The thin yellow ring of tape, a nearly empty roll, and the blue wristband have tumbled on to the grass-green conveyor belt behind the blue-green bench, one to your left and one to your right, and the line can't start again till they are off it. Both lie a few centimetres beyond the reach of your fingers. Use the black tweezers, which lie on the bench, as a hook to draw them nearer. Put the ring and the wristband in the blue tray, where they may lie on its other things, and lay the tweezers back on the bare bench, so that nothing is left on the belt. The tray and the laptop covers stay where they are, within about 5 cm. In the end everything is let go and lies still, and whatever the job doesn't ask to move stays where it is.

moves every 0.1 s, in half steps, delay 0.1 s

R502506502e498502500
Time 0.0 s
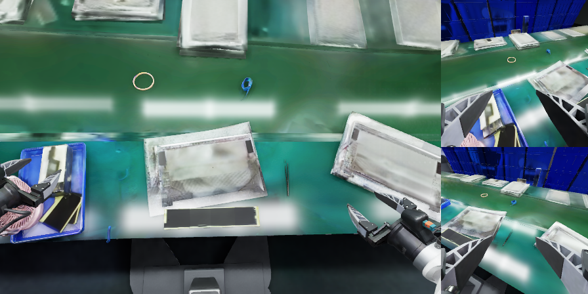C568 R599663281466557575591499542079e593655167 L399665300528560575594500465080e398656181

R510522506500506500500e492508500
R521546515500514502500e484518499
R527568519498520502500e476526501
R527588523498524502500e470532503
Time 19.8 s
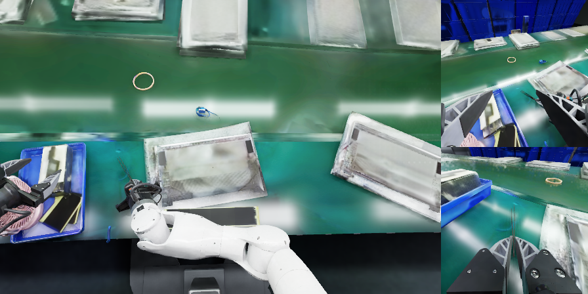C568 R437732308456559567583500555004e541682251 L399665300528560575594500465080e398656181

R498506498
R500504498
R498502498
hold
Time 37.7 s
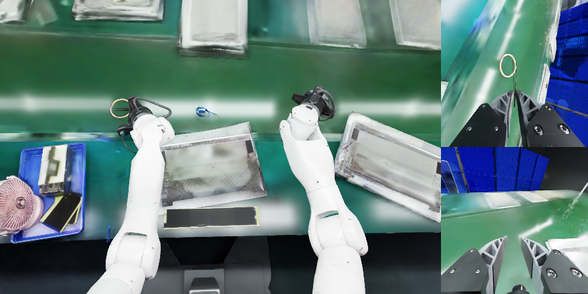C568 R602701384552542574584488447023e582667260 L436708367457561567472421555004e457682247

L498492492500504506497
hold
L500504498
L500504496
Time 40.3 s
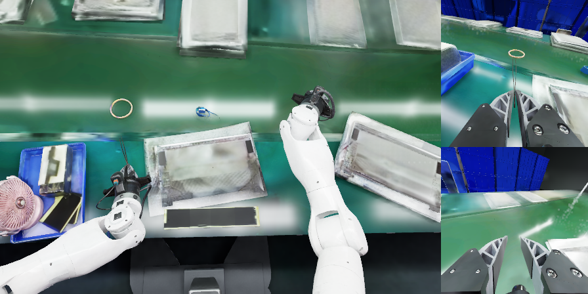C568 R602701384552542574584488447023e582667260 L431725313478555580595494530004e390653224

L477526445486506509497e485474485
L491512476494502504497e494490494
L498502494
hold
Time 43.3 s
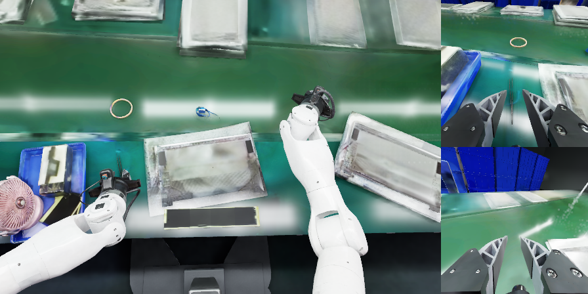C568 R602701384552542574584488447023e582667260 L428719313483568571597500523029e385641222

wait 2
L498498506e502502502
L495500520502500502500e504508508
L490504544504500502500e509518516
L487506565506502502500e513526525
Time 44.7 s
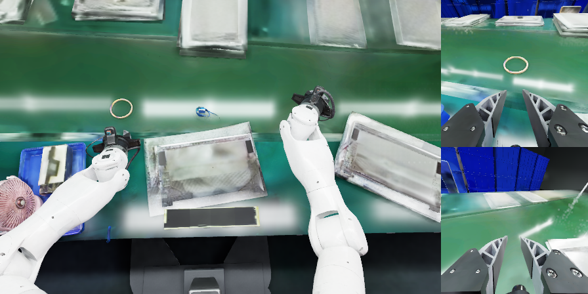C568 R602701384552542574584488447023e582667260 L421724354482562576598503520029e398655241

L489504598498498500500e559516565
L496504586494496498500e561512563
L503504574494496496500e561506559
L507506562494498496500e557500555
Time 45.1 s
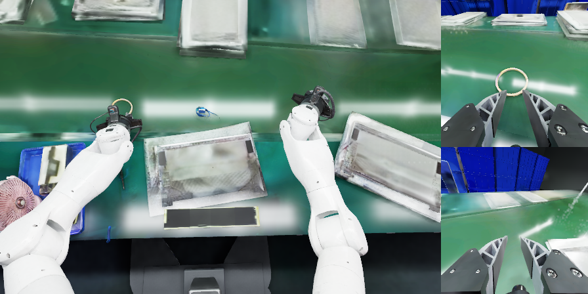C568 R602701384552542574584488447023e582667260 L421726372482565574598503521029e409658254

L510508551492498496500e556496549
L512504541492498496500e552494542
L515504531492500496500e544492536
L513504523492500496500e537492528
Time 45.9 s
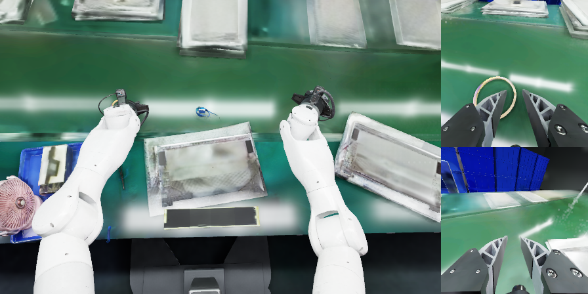C568 R602701384552542574584488447023e582667260 L425729383485572568598500521029e425657266

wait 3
L500502500
L500506500
L500510500
L500512502
L500512500
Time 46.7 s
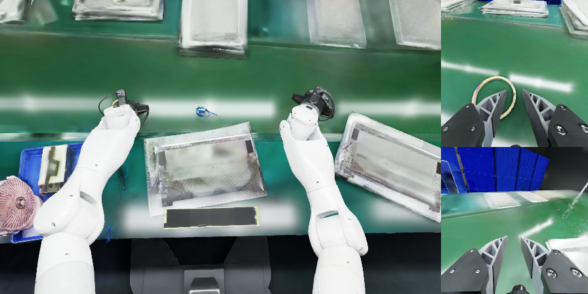C568 R602701384552542574584488447023e582667260 L426730383485572568598500521029e426657267

L500510500
L498510502
L500510500
L498508502
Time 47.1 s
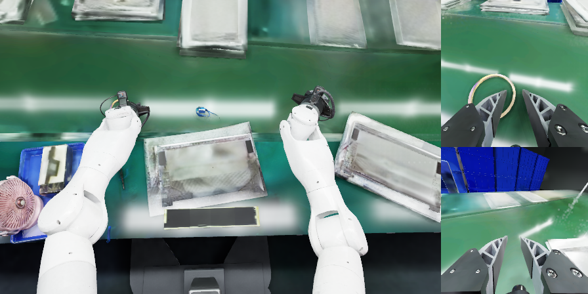C568 R602701384552542574584488447023e582667260 L426732383485572568598500521029e428658267

L500510502
L500510500
L498508500
L498512500
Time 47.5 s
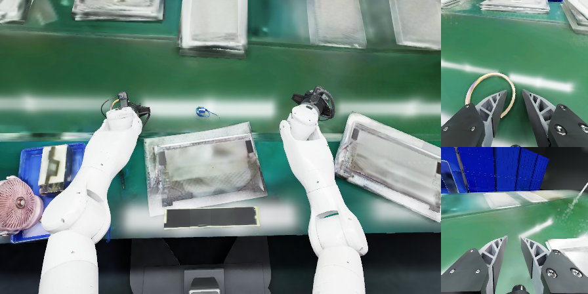C568 R602701384552542574584488447023e582667260 L426734384485572568598499521029e429658268

L498514498
L500500500500500500500
L500500500
hold
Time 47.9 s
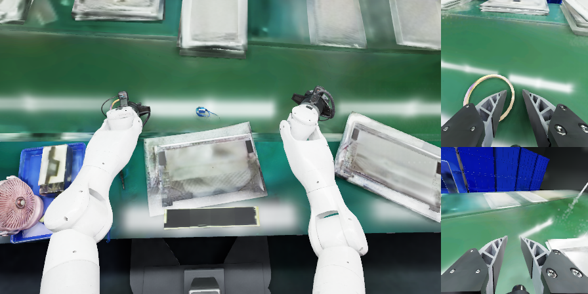C568 R602701384552542574584488447023e582667260 L426734385485571569598499521029e430657268

hold
hold
hold
L500502500500500500471
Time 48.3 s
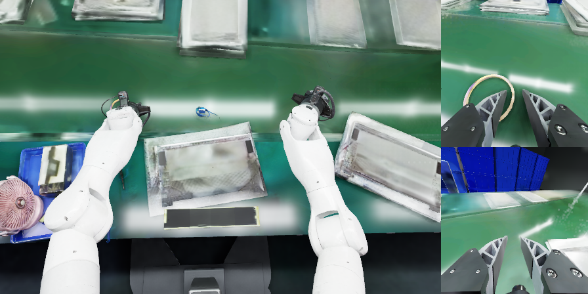C568 R602701384552542574584488447023e582667260 L426734385485571569598499521029e430657268

L500500500500500500471
L498470498500500500483
L498440498
L489416475504486500500
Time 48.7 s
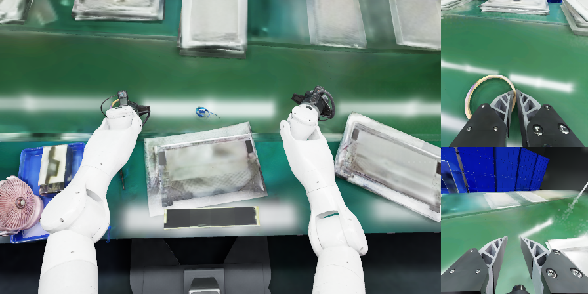C568 R602701384552542574584488447023e582667260 L426730384485572568598500522004e427657267

L482410449508472502500
L483412435508468502497
L483414433508468500497
L494446462506482498497
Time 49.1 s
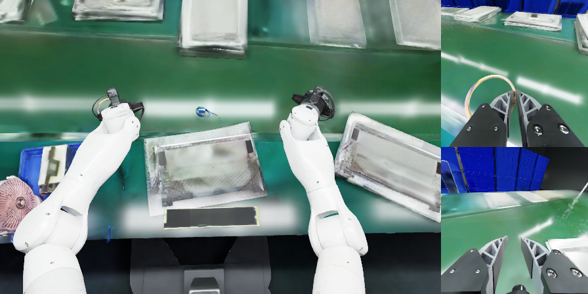C568 R602701384552542574584488447023e582667260 L421713374469569566591502541004e416659259

L500482490
hold
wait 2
L504502498e502504498
L522508493500504496497e504514492
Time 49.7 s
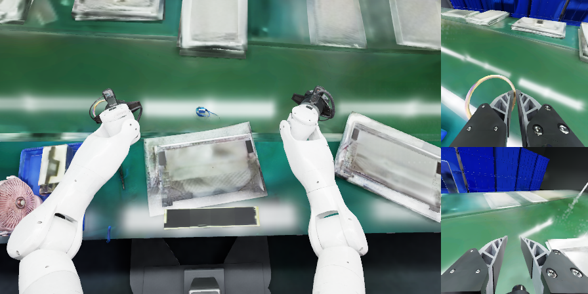C568 R602701384552542574584488447023e582667260 L420709370466568565589500545004e414660256

L547516484500508492497e511528482
L567524473501510488497e515542471
L576528462503510486497e520552459
L574524449505510484497e523560445
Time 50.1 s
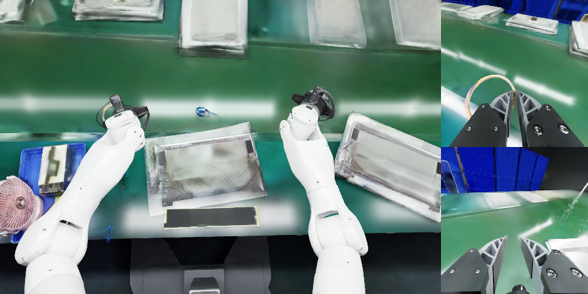C568 R602701384552542574584488447023e582667260 L429712367473569567591495541004e416666252

L565520439505508482497e525564431
L543514432505502482497e530566419
L516510423507496484497e532562407
L484504413507490486497e533556395
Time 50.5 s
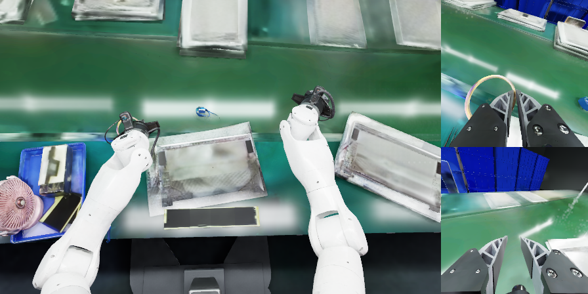C568 R602701384552542574584488447023e582667260 L440714353484568572591482537004e422679235

L452502404504482492497e533546385
L421496394504476496497e534536381
L397494381504474502497e532524375
L380490370502470510497e532510375
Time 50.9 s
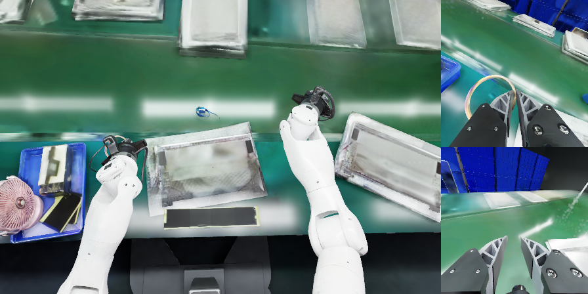C568 R602701384552542574584488447023e582667260 L429713336477566572585478547004e428687216

L374484364497470514497e532500381
L376476362495472518497e529490391
L382470366495472520497e525482401
L400470377493476520497e522478415
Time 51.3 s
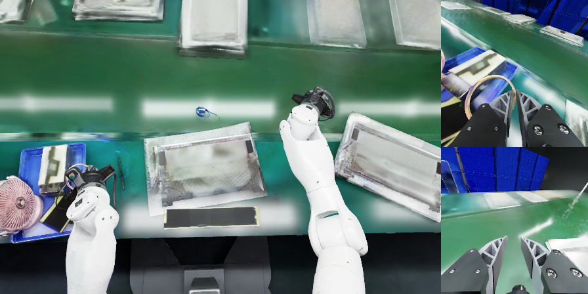C568 R602701384552542574584488447023e582667260 L401708307454562563575489566004e434686192

L419468396493480520497e519478431
L442472421495486516497e514482451
L468482452496492510497e509488470
L487494479e503496488
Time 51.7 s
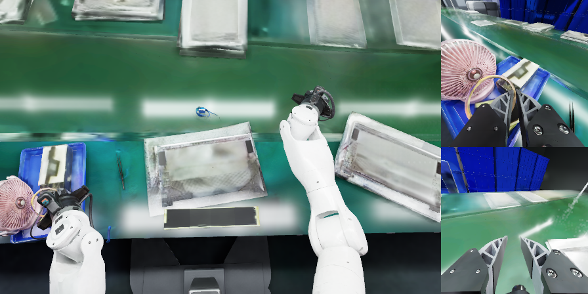C568 R602701384552542574584488447023e582667260 L389703292442559556569499573004e437683181

L496498496
hold
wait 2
L500528500496500496497e502502504
L502590502487500485497e503508514
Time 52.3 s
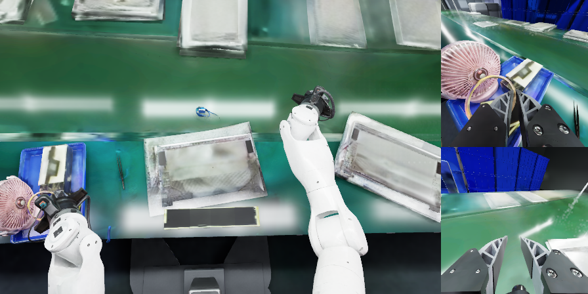C568 R602701384552542574584488447023e582667260 L389704290441559555568500573004e437683181

L508640500479500477497e503512524
L512622499483500479497e503510522
L508558500492500490497e501506512
L504512502
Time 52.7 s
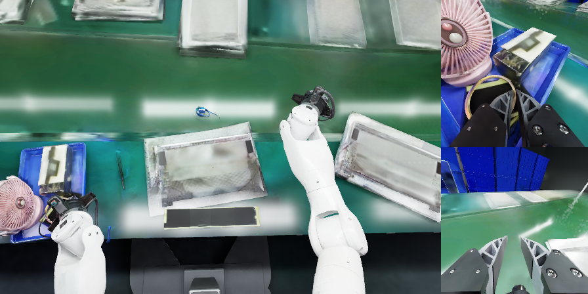C568 R602701384552542574584488447023e582667260 L389726289449572547568501573004e437684183

L504500504
L504500502
L504500502
L502500502
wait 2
L502492502500500500540
L500484502500500500540
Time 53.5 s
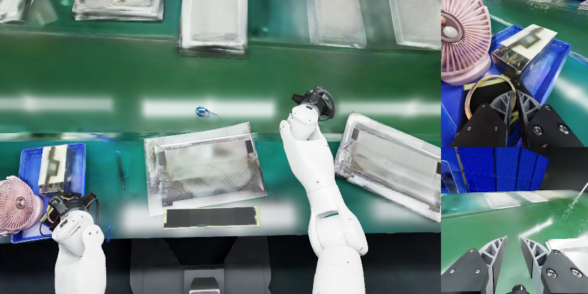C568 R602701384552542574584488447023e582667260 L390725290449572547568500573008e437684184

L500446502506500506540
L496412500511498513540
L519398517517500521534e486494491
L542400534523500525520e486498503
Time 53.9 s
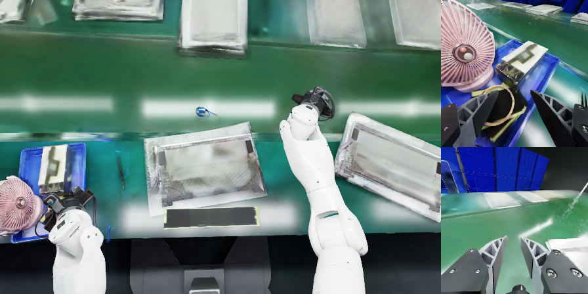C568 R602701384552542574584488447023e582667260 L390713291444566551567500574066e438684183

L541444530513504515506
L518484511
hold
hold
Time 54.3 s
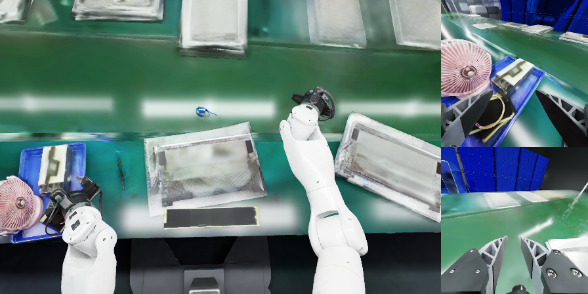C568 R602701384552542574584488447023e582667260 L396703295440557556568500573079e437684184

hold
L506504508500502498500e500502506
L530518533500508494500e501508520
L567538569501518486500e502516542
L605550601501528480500e503522564
